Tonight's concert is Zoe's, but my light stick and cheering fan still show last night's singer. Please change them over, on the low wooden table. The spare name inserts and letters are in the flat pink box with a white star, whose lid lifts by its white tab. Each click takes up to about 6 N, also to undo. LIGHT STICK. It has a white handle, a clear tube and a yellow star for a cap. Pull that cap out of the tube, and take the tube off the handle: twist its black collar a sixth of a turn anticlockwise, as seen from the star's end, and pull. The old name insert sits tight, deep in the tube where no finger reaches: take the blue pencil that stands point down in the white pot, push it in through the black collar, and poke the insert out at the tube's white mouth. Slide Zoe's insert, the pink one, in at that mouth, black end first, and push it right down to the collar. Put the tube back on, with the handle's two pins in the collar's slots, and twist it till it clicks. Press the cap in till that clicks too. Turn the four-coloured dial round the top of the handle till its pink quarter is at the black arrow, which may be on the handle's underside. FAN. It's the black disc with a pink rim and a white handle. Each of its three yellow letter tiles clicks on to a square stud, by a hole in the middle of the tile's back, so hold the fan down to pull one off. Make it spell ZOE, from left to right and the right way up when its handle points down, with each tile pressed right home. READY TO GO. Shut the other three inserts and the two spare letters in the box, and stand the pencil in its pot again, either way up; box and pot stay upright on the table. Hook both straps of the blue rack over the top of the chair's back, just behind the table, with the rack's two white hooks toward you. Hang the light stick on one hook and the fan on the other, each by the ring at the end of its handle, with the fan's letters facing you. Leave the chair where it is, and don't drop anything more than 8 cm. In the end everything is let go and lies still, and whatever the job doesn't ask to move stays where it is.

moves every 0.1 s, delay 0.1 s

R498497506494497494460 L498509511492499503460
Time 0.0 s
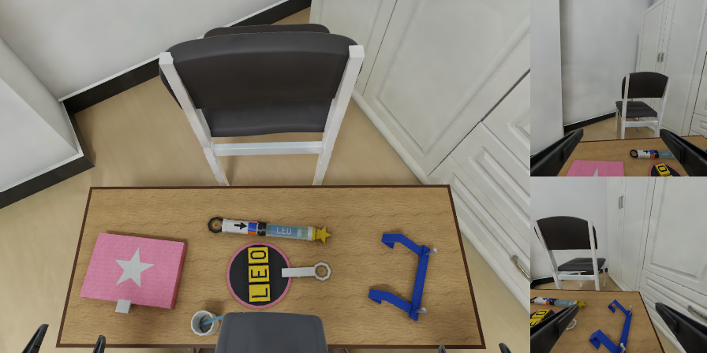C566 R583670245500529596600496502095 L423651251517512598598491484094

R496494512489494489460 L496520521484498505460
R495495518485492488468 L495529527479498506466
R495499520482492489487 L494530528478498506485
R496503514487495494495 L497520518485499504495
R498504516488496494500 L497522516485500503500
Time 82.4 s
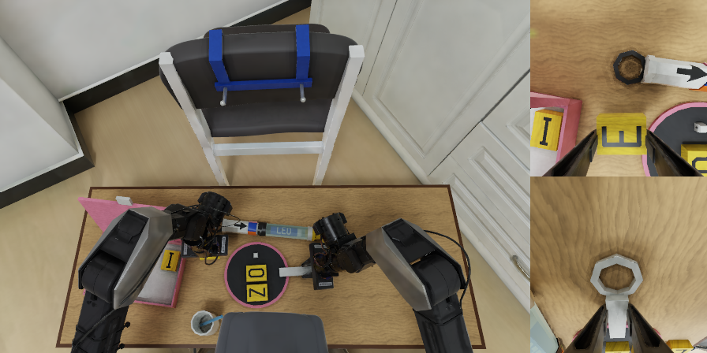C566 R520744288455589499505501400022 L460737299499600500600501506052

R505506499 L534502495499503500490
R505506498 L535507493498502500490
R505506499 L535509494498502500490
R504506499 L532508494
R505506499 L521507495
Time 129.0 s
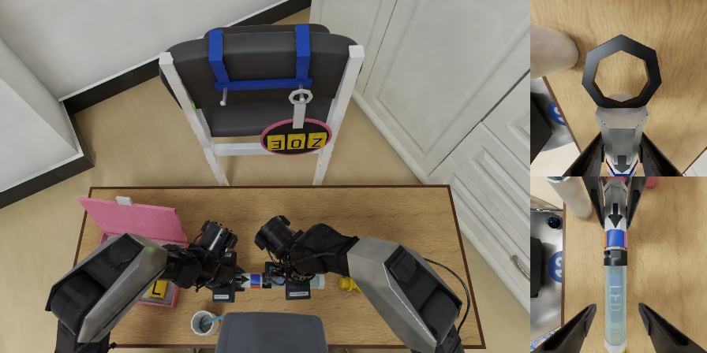C566 R511716280494600500500500600053 L482726280543590500500500600032

R500507499
R501514498499500501500
R501518498499500502500
R501519497499500502500
R501514499
R501510499
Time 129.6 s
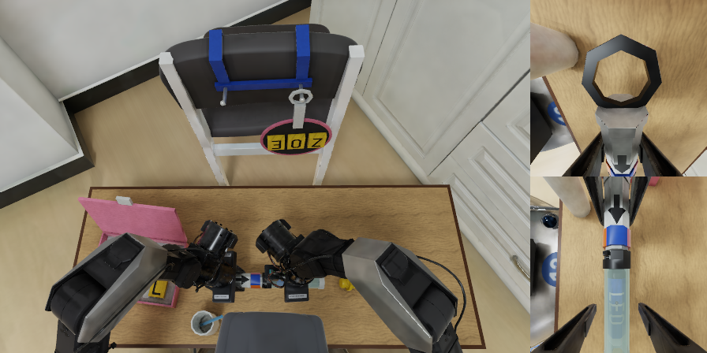C566 R511721280492600500500500600053 L482726280543590500500500600032

R500512500
R500517500
R501513500
R501506499
R500501500500501500463
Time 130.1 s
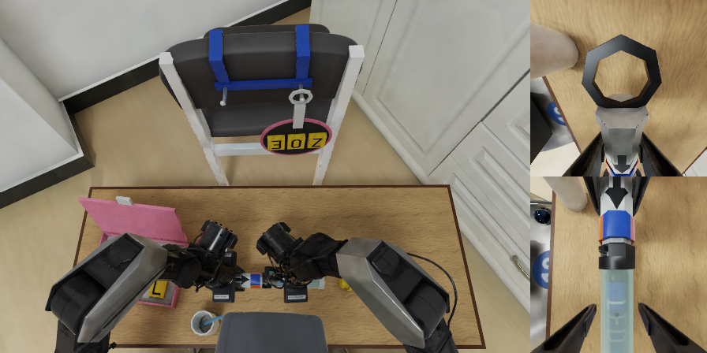C566 R510726280492600500500500600053 L482726280543590500500500600032

R500500500500500501463
R500500500500500501476
R500499501500500501485
R500499501500500500485
R500500500500500500485
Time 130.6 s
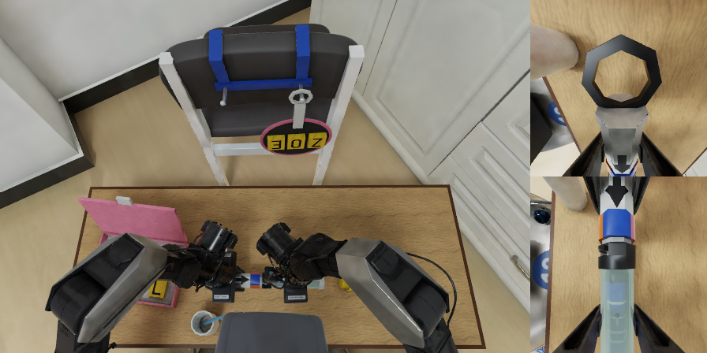C566 R510727280491600500500500600032 L482726280543590500500500600032

R499496499507501501490 L499504500493499501490
R497492499515501502490 L497508500485499501490
R498493499519501501490 L498509499480499501490
R497495498519500502490 L497509499480500501490
R498497497519500501490 L497509497480500501490
R498498497519500500490 L497510496480500502490
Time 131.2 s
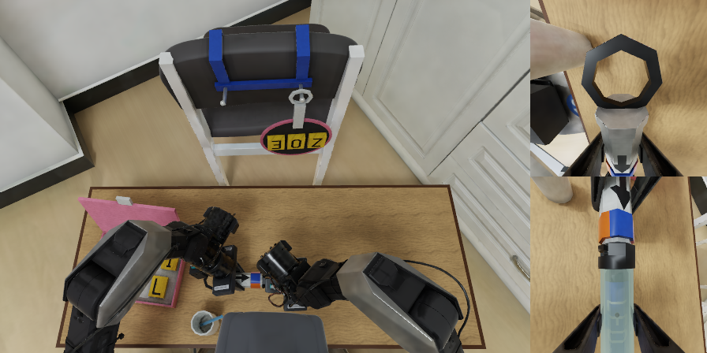C566 R511727280492595529503471596032 L482727279544586475500528596032

R499499498519500500490 L497506496480500501490
R499499499519500500490 L498503498481500501490
R499499499512500500490 L498501498488501501490
R499499499505500500490 L498501499496501500490
R503499501501501500490 L494500500
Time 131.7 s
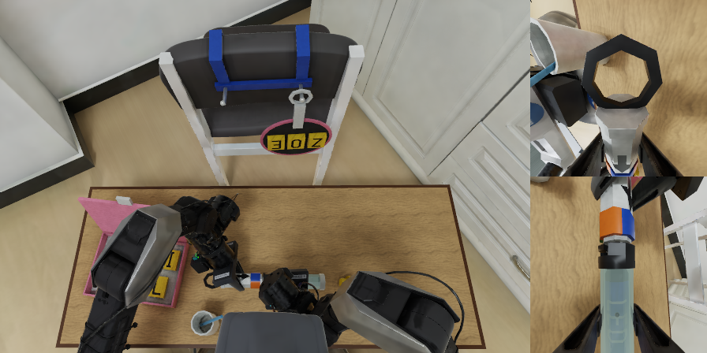C566 R511726281493586551504449586032 L482726278543579456500549587032

R507498502 L491499501
R509497503 L490499501
R508497502 L491499500500499501490
R507499501 L490500498
R506498502 L490502496
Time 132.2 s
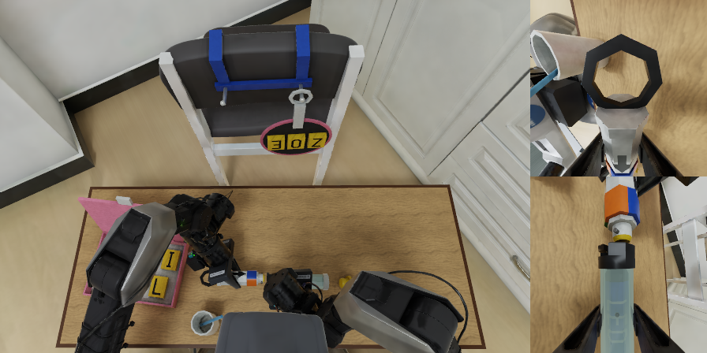C566 R513726281494586551504449586032 L480725280544579457500548588032

R507498502 L490503496
R505498502 L491503496
R503497502 L494502497
R500497503 L496502497
R499496503 L497502497
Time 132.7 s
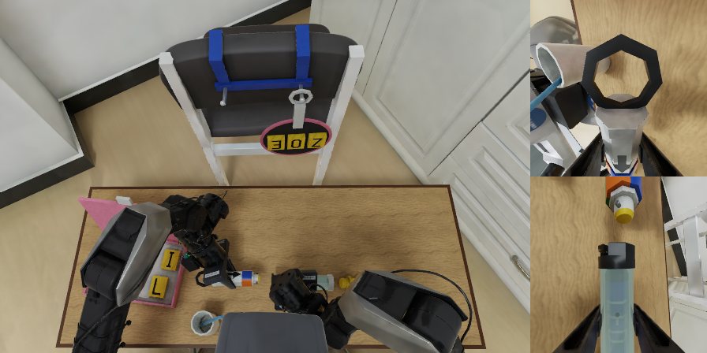C566 R516727280494586551504449586032 L477725280544579457500548588032

R499497503 L497502497
R499497502 L497502497
R499497502 L497502497
R499498501 L498502497
L498502497
L499501498
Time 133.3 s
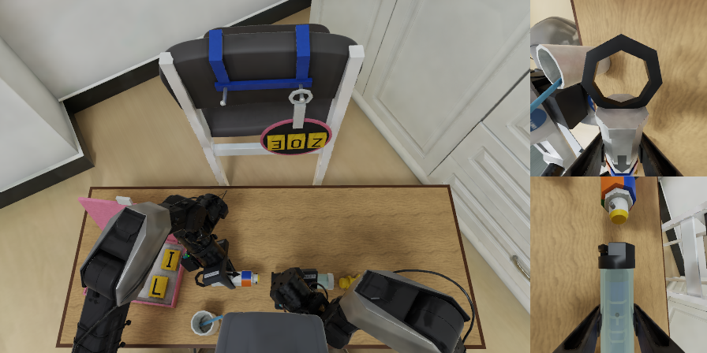C566 R516726281493585552504449586032 L477725279544579457500548588032

L499501499
hold
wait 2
L496503503508500500490
L492506507516500500490
L489509508519500500490
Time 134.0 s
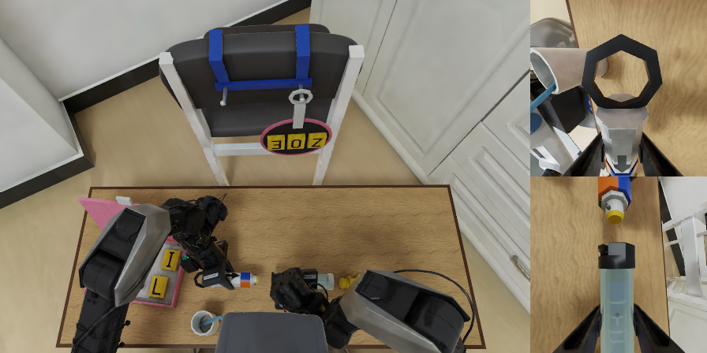C566 R516726281493585551504449586032 L475728279543581461500543590032

L490510510520499500490
L490515508520499501490
L490517507520500501490
L494509504512500500490
L496508502507500500490
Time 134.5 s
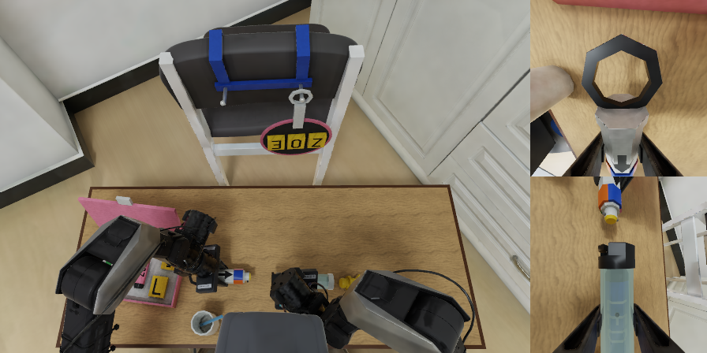C566 R516726281493585551504449586032 L470736283542590489500512599032

L498511505507500499490
L497513503506500500490
L497513501505500501490
L498509500
L499507500
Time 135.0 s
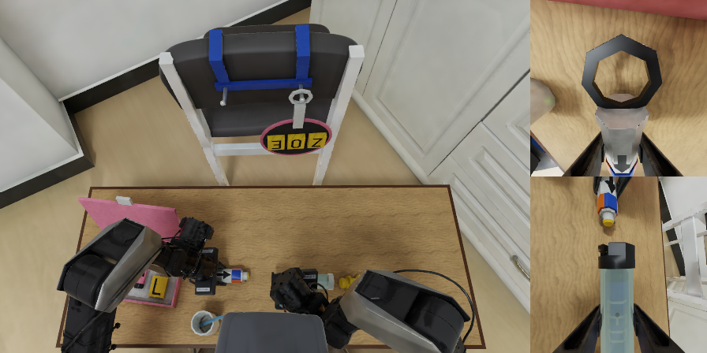C566 R516726281493585551504449586032 L469740285543590498500502600032

L500507501501500499490
L500508502502500499490
L500509501
L501509501
L501505501
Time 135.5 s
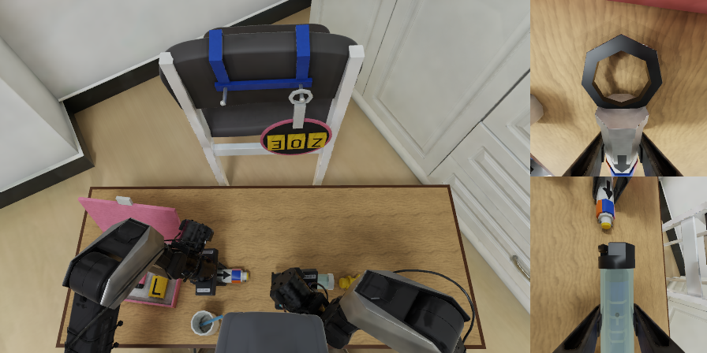C566 R516726281493585551504449586032 L469744285543590499500500600032

L501503501
L501503501
L501503501
L501503501
L500503501
L500502501
L500502501
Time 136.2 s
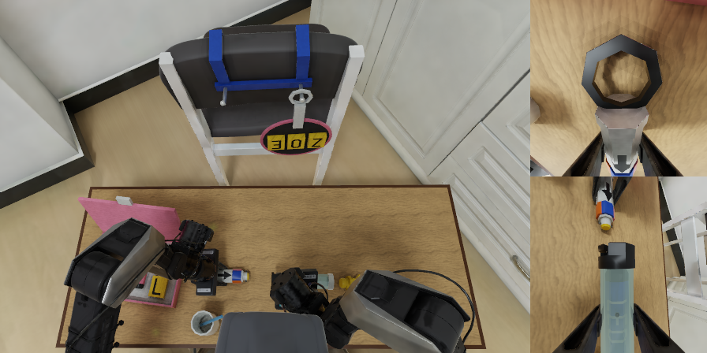C566 R516726281493585551504449586032 L469744285544590500501500600032

L500502500
L499502499501500501521
L499502499501500501521
L500500499500500500515
L500499498
hold
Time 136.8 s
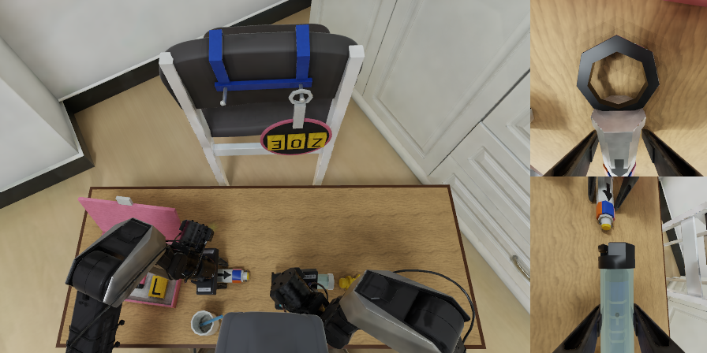C566 R516726281493585551504449586032 L469745286543590501500499600051

hold
hold
L502476502501500499500
L504452505503500498500
L506435502504501499483
L506431496504501500483
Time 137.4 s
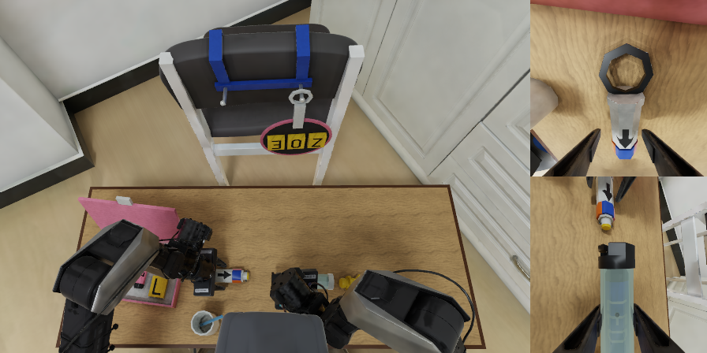C566 R516726281493585551504449586032 L469736284543590499501500600048

L506434486502502502490
L506437481501503502500
L506441475499504503500
L505444473498504504500
L505453473498504505500
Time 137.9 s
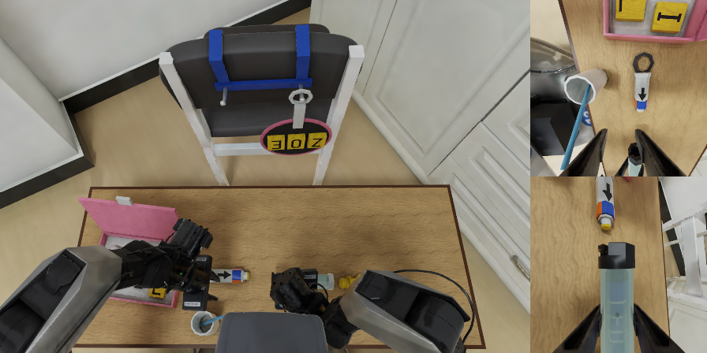C566 R516726281493585551504449586032 L469710272535593492505506600035

L504461471497504506500
L505480481499502504500
L507495494501501501500
L505503499
L504506499500500500500
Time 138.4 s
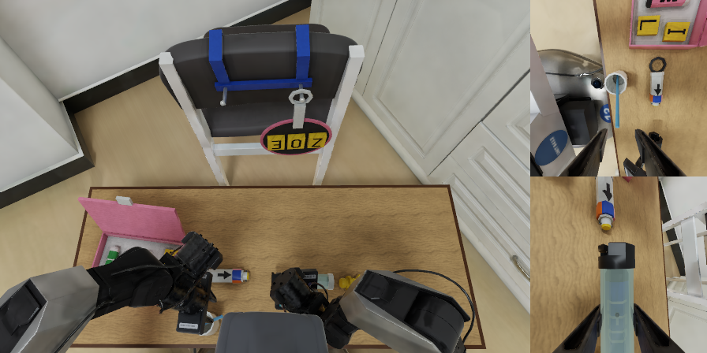C566 R516726281493585551504449586032 L469699262527596488508511599035

L502507497
L502507497499500502500
L502507496
L502506497
L501503499
